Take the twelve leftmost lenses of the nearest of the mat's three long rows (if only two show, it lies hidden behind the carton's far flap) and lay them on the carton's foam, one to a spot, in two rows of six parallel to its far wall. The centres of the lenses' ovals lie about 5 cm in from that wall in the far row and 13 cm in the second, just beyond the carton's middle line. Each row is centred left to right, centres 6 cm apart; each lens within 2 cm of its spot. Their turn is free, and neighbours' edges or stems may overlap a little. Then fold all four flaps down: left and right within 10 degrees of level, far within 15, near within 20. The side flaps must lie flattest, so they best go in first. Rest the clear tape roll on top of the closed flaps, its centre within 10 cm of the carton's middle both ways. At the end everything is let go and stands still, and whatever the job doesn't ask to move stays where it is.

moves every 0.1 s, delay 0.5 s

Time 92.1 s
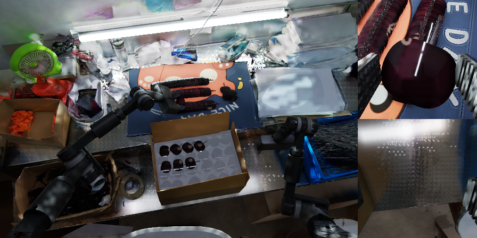C561 R601787361500600500600500503080e611767294 L501760414561573531539506408058e397718330

L503491489e498497501
L500498498
hold
hold
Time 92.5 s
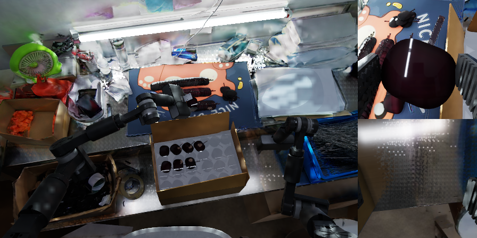C561 R601787361500600500600500503080e611767294 L513737396563568537532521407058e393713332

hold
L502506497e502506498
L506523488498500501490e508522493
L511545475495499502490e516542485
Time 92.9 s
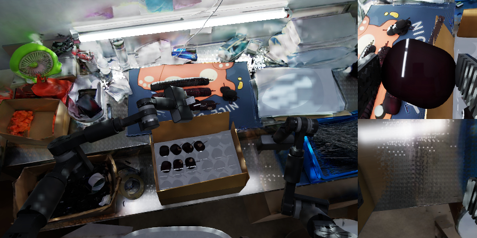C561 R601787361500600500600500503080e611767294 L514735394563568538531523408058e393714332

L516560462493498502490e524559474
L519568452492497502490e530569463
L519569445490496502490e534573452
L517566441489494501490e535571443
L514558441489491500490e534564437
L509549445489491500490e531553436
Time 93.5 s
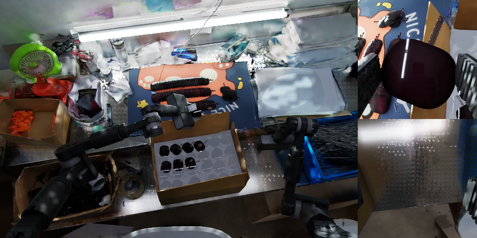C561 R601787361500600500600500503080e611767294 L517750386560571536532520407058e399727326

L506539452490492500490e527541442
L503529462492493500490e521528453
L502517476494495500490e514516470
L501507489497498500490e506506488
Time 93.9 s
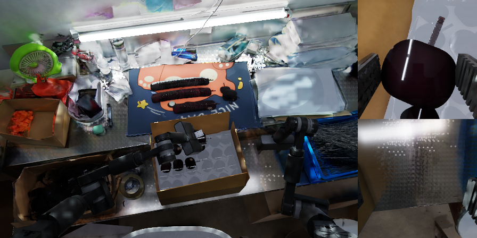C561 R601787361500600500600500503080e611767294 L523776365554577533541510409058e411752307

L501501497
hold
hold
hold
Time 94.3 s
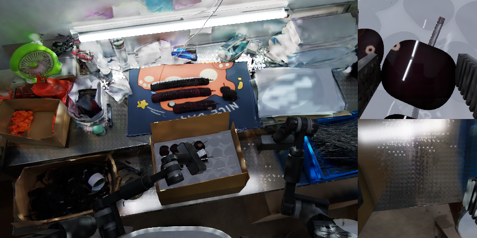C561 R601787361500600500600500503080e611767294 L524788350551581530550500413058e420766289

L500500500500500500515
L500500500500500500515
L500500500500500500507
hold
hold
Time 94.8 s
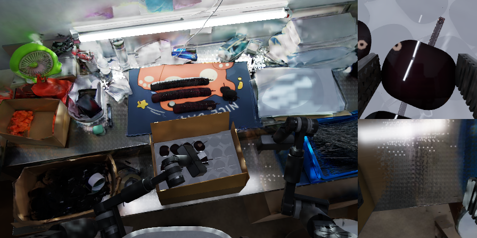C561 R601787361500600500600500503080e611767294 L524788350551581529550500414058e421767287

hold
hold
hold
hold
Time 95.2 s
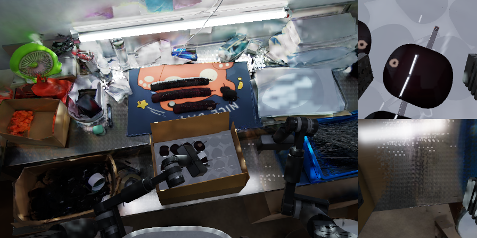C561 R601787361500600500600500503080e611767294 L524788350551581529550500414072e421766289

hold
L501498502500501500500e498498504
L503493508501504499500e493492515
L505486517503507497500e485484530
L503479527504508496500e476475543
L499472535505509496500e471465551
L495465542505509496500e467455555
L490457546505507495500e465447555
L486449550505504494500e464441551
L483445550504502494500e465438545
